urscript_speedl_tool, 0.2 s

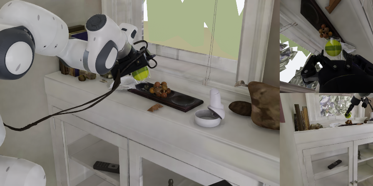R -5 426 1269, 37 65 66, -89 46 5, 78. Camera 550, 0 38 92, 100 0 0

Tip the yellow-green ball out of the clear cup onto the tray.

speedl(in_tool([0.085, -0.107, 0.003, -0.05, 0.27, -0.38]), a=5)
rq_move(146)
